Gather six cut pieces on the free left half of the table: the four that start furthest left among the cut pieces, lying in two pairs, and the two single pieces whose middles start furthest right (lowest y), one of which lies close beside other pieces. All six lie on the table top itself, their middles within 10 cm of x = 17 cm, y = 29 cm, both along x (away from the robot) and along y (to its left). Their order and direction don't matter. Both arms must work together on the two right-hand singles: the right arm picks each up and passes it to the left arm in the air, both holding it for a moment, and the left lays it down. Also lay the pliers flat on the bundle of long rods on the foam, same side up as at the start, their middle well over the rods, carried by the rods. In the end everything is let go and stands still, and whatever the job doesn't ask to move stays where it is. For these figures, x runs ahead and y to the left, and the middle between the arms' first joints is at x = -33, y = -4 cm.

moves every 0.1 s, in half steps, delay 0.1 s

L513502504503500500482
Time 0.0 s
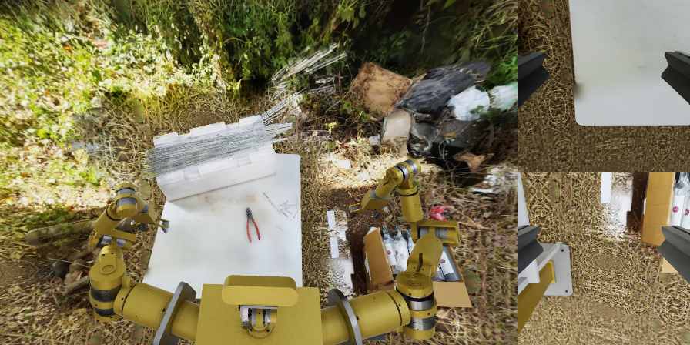C557 R617817394500600503600500497092e650765354 L378818380498600500600502494091e342771357

R496498501 L524502507504498501481
R496498501 L555508514510496502488e514484520
R497498503 L579512521513494502500e526480527
R497498503 L592514526515494504500
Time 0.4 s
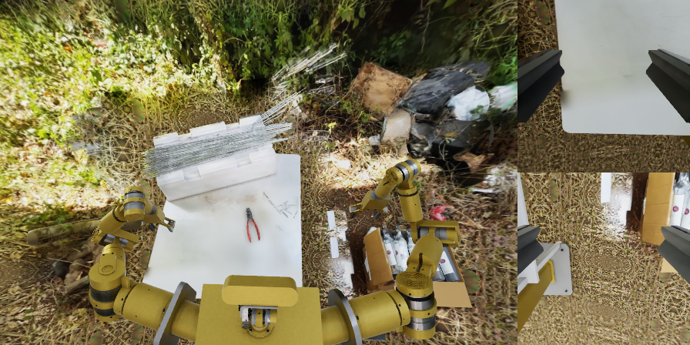C557 R617817394500600502600500497092e650765354 L389820383496600506600504498071e349770360

R497498503 L614516532520494503500
L625518529520496500500
L624518528518496502500e597496534
L624518528518494502500e600492529
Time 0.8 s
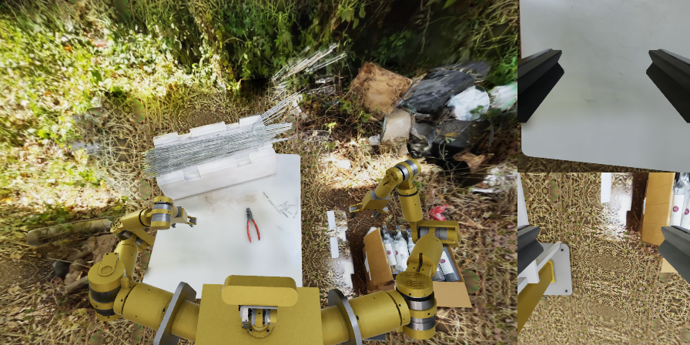C557 R617817394500600502600500497092e650765354 L411824390494598519600505504071e364771367

L620516532521494502500
L623518526521494502500
L623518526518494502500
L623518526518494502500
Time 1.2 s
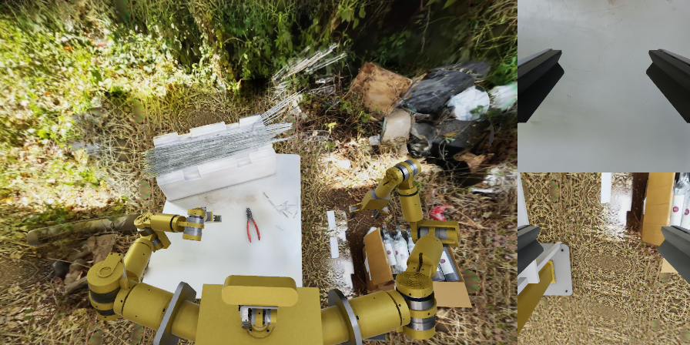C557 R617817394500600503600500497092e650765354 L437827397492594534599504511071e387771370

L621516527520494500500
L621516527520494500500
L621516527521492499500
L611528523516494499500
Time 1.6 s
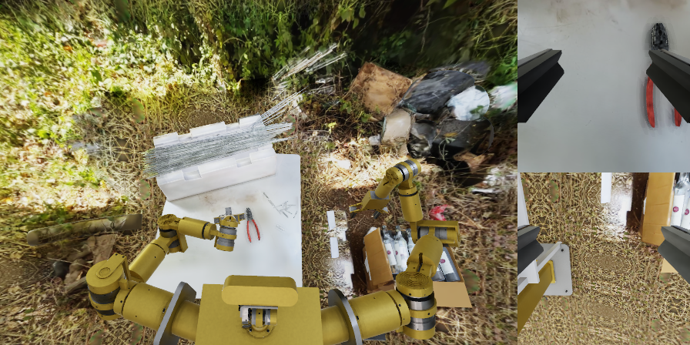C557 R617817394500600503600500497092e650765354 L467832405490587549598501518071e411769366

L596540519511496500500
L568546512506498500500
L545550504
L524536502
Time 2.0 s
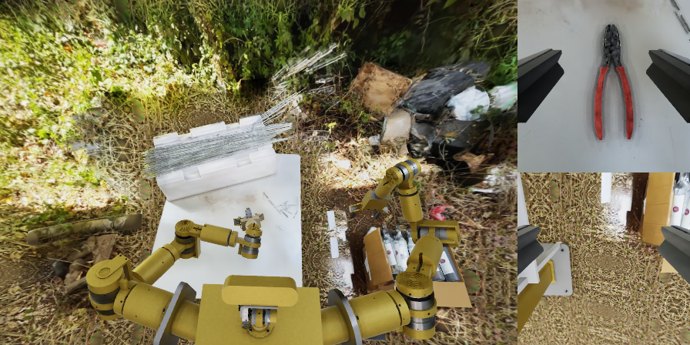C557 R617817394500600503600500497092e650765354 L483841408490584553598500519071e426768360

L511520500
L504510501
hold
hold
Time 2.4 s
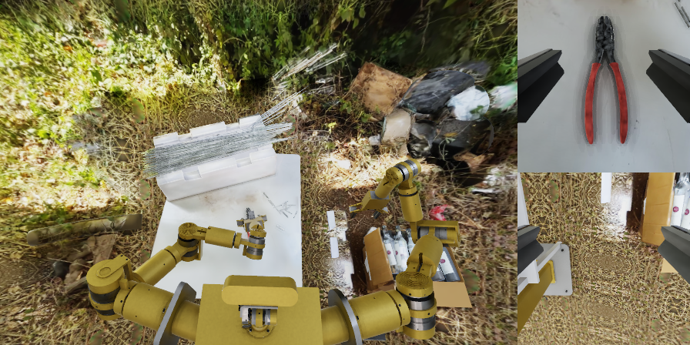C557 R617817394500600503600500497092e650765354 L485844408490584553598500520071e428768358

hold
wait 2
L499512504500498500491
L497526508500498500491
L494556517501498501494
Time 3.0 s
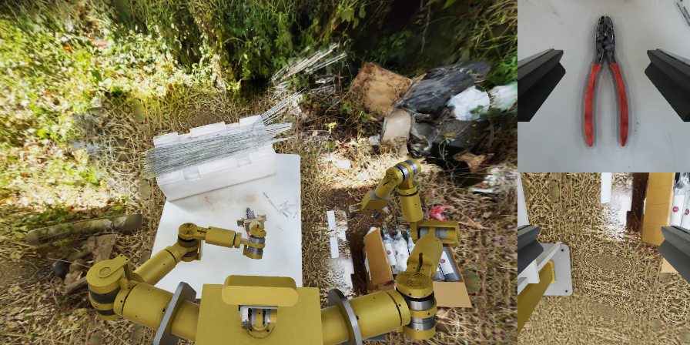C557 R617817394500600503600500497092e650765354 L485847409489584553598500520063e428769357

L491580528
L490580518
L491572508500496500500
L496550501e509506489
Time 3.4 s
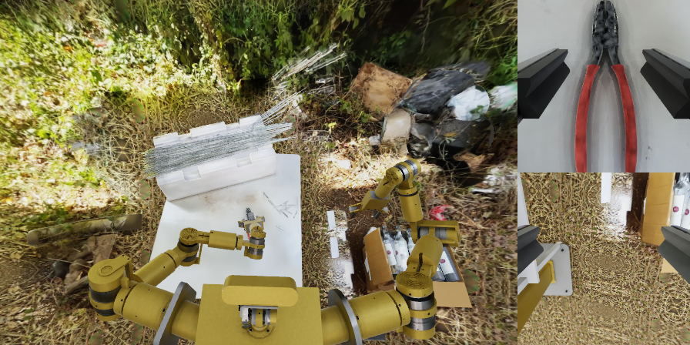C557 R617817394500600503600500497092e650765354 L484861413489584554598500521062e428773354

L497530497e506498497
L499510504
hold
hold
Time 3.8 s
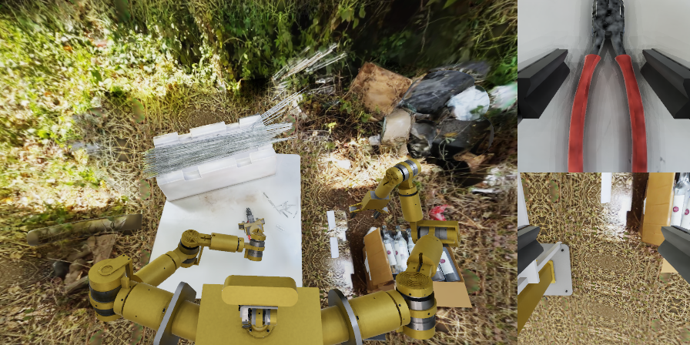C557 R617817394500600503600500497092e650765354 L484867413488584554598500522062e429774353

hold
L500500500500500500460
L500500500500500500460
L500500500500500500460
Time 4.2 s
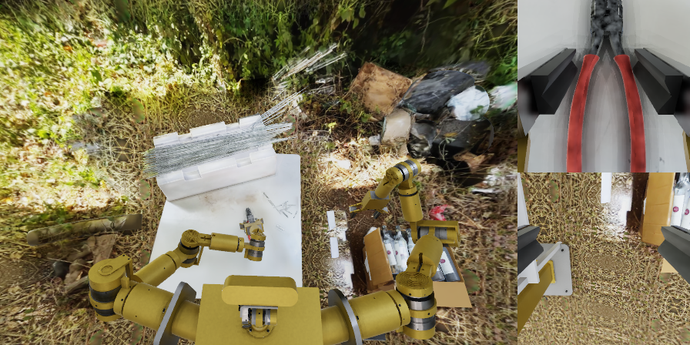C557 R617817394500600503600500497092e650765354 L484867413488584554598500522048e429774353

L500500500500500500460
L500500500500500500460
L500500500500500500460
hold
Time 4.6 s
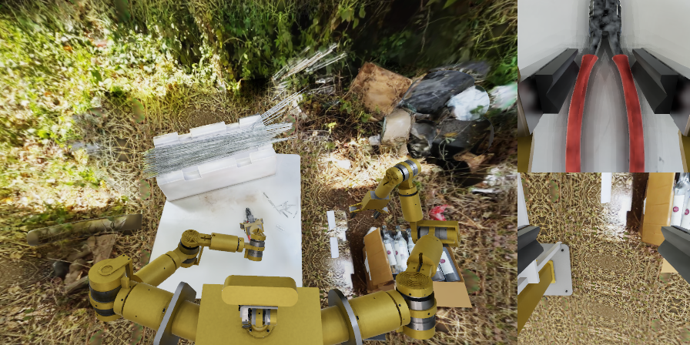C557 R617817394500600503600500497092e650765354 L484867413488584554598500522047e429774353

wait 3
R500500500500500500460 L500486500
R500500500500500500460 L500474500
R500500500500500500463 L500442503
R500500500500500500482e521478496 L497416503
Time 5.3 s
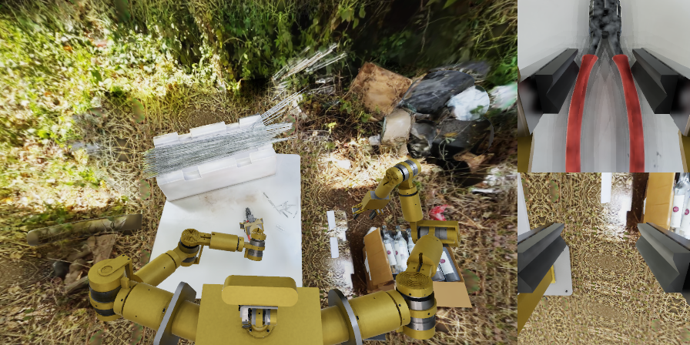C557 R617817394500600503600500497054e650765354 L484863413488584553597500522047e428772355

R493502501e520476497 L474400514500504500490
R496502504500502497500 L452394522500508500490
R472510508500506500500 L427402531501508499490
R459514512500508503500 L415410535501508499490
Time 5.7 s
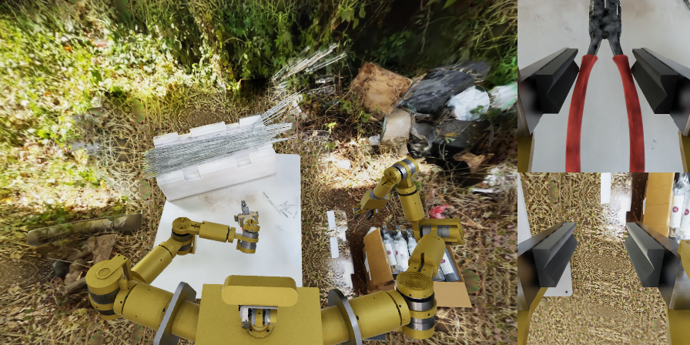C557 R615818395501600503600499494043e649763355 L474840415490584553599501517047e417765366

R442520517500510503500e471496517 L407412537500508500490e400464552
R429526521500512500500e460496522 L409412535500506497490e403460544
R422526523500512500500 L407410537501506499490
R412528524500512503500 L406412538501508499490
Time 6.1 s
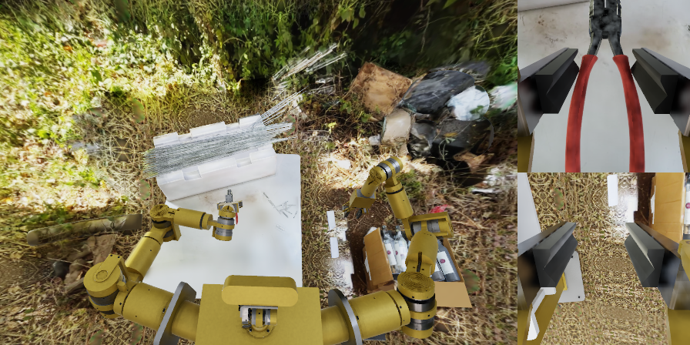C557 R602823400501600503599499484043e640764358 L455822421494584553599501510047e396758375

R410530525500512503500 L406422549501506499490
R410530525499514501500 L403430561501504499490
R409530524499514501500 L407450576
R409530524501514501500 L408466592501498499490
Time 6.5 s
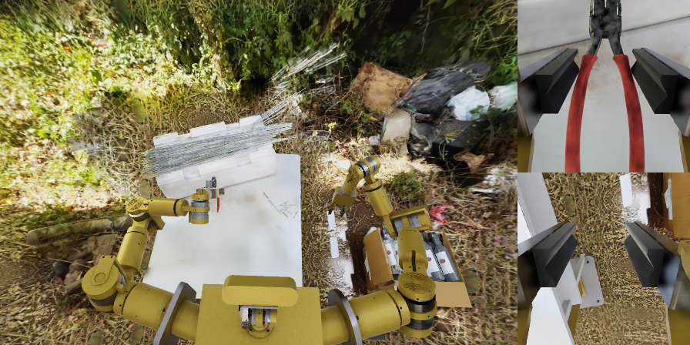C557 R585829406501600503596500473043e625767362 L437808433497584554600501504047e378751378

R410530525501514501500 L408484597
R410530525500514503500 L413494600
R410528525500514503500 L415498602
R412528524500514500500 L415498602
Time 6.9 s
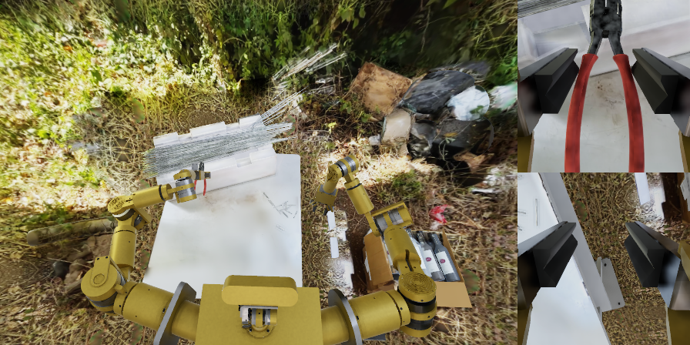C557 R570835411501600503593500463043e610767364 L422806452497584554600501504047e366748377

R410528525500514500500 L416498600e482494495
R409528527501514501500 L418496599e494492500
R419530523501512501500 L422500598
R428532520501512501500 L422500601
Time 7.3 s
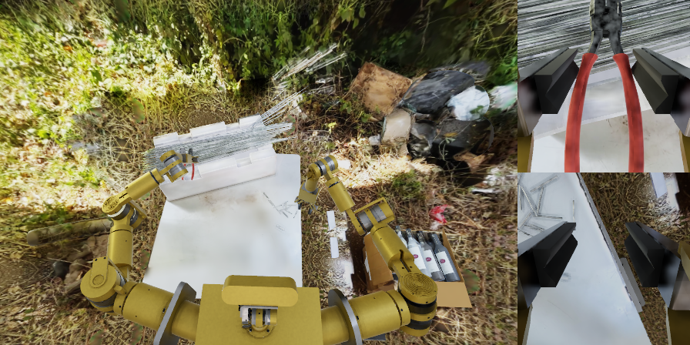C557 R553842417502600503588499453043e593763365 L405806474497584554600501504047e363745376

R452538513501508501500 L431510595
R473544507 L442518587
R490542507 L461530560
R499536504 L480538536
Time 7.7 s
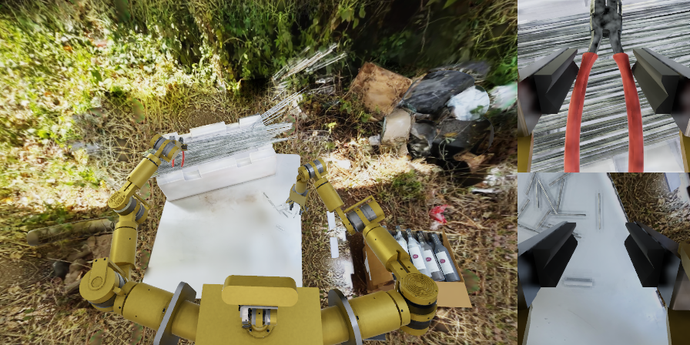C557 R544852419502600503586500449043e584761364 L388811495496584554600501506047e371742379

R500524506 L493534515
R501514504 L501524501
R501506507 L501512499
R500502508 L500504500
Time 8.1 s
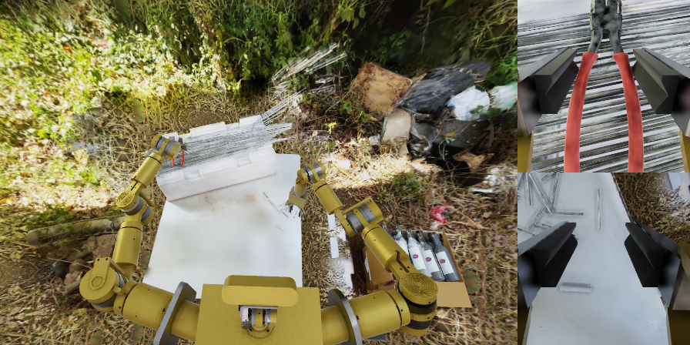C557 R544855418502600503586500450043e583762363 L388816496496584554600500506047e376742380

R500500508
R500500508
R501500510
R501500510
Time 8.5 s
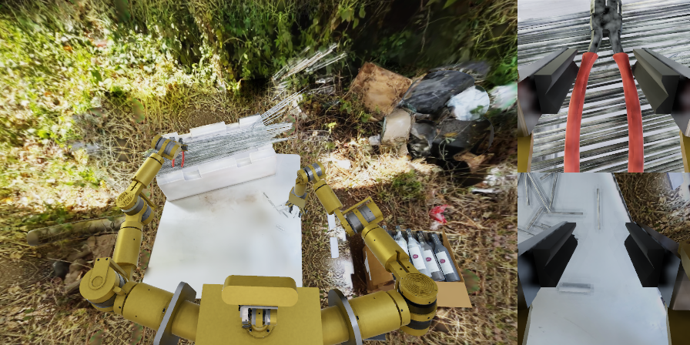C557 R544856419502600503586500450043e583762363 L389816496496584554600500506047e376743380

R501500504
hold
hold
L500502500
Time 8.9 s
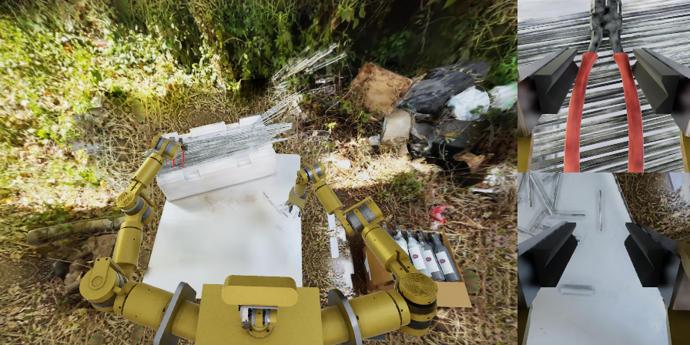C557 R544856419502600503586500449043e584762363 L389816496497584554600500506047e376743380

L500504500
L500504500
L500504500
L501504499
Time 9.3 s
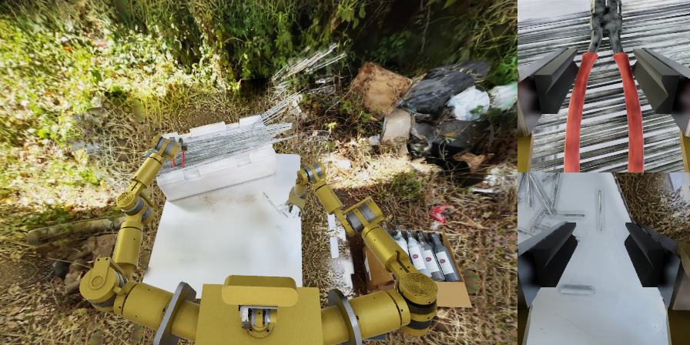C557 R544856419502600503586500449043e584762363 L389816497497584554600500506047e376743380

L500504500
L499504499
L500504500
L500506500
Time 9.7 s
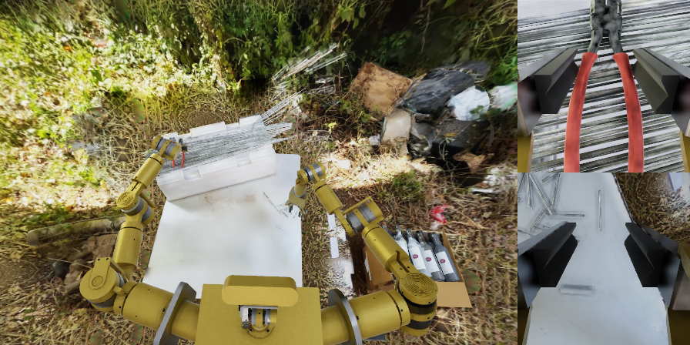C557 R544856419502600503586500449043e584762363 L389817497496584554600500506047e376743379

L501504499
L500500500
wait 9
R500508503500500500483 L500500500500500500515
R500518503500500500483 L500500500500500500515
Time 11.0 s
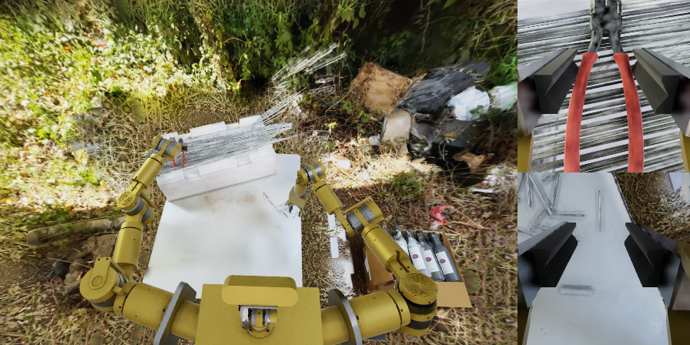C557 R544856420502600504586501449037e583762363 L389817497496584554600500506048e376743380

R500530503500498500490 L500500500500500500514
R501540504 L500500500500500500505
R501532501497498500500 L500486497
R499520499 L500474494
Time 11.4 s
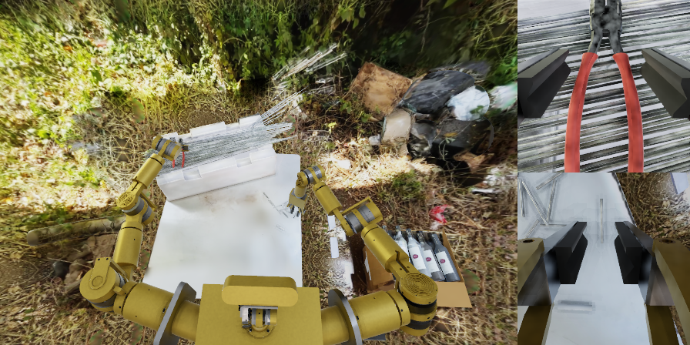C557 R545863421502600504586500450025e582761363 L389817497496584554600500506061e376743379

R496506499 L502444487
L500420480
L518434444493506493500
L534458406486508488500
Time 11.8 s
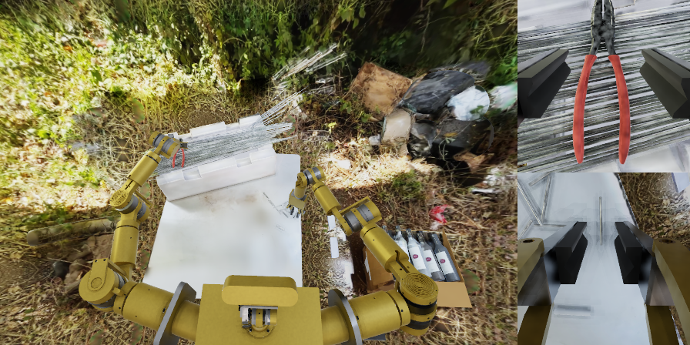C557 R545864421502600503587500450025e581760363 L391806491498585552600500505061e370739379

L537480395485508487500
L541496390483510486500
L540504386483510486500
L542504385483510486500
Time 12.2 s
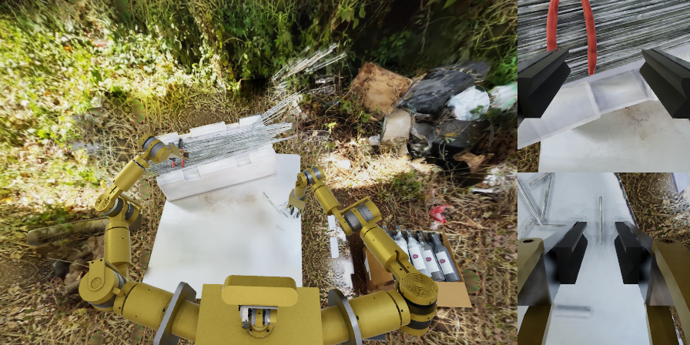C557 R545864421502600503587500450025e581760363 L400802468510591541599490499061e358740376

L539506393482510487500
L537504403483510488500
L530502421487506490500
L522504437492504491500
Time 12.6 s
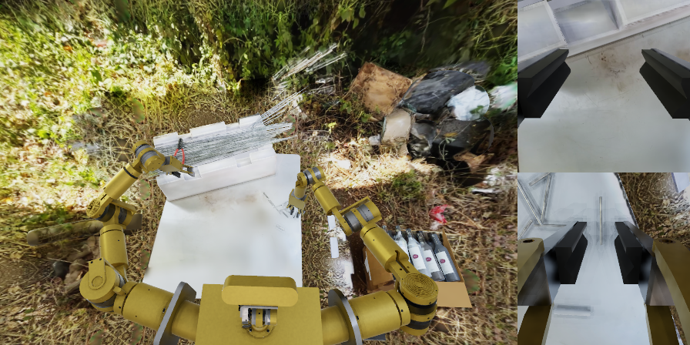C557 R545864421502600503587500450025e581760363 L409803443522594527598479494061e350743372

L515504458494504494500
L507502476
L503500489
hold
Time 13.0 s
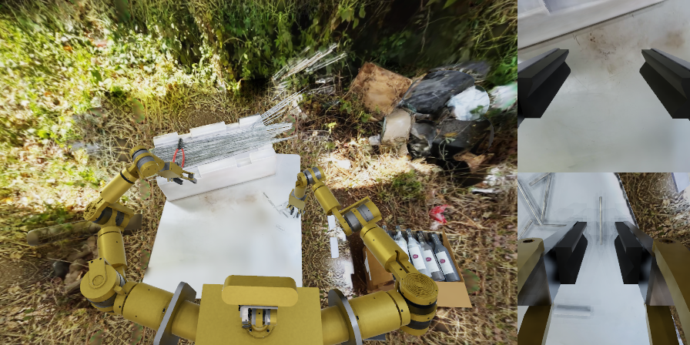C557 R545864421502600503587500450025e581760363 L412804437525594524597476493061e348745370

Le507508502
Le507506502
L504500499
hold
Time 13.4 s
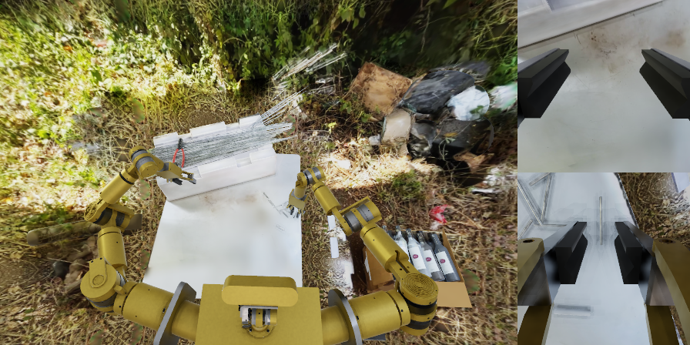C557 R545864421502600503587500450025e581760363 L411804436525594524597476493061e347746370

hold
hold
R499506499501496499486
R497514497501494499486
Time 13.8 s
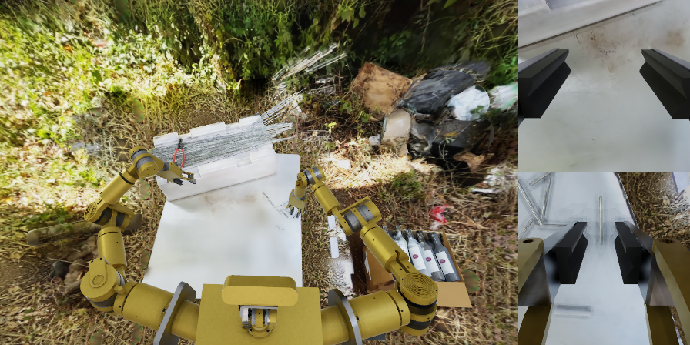C557 R545865421502600503587500451020e581760363 L411804437525594524597476493061e347746370

R499510496500498500491
hold
hold
hold
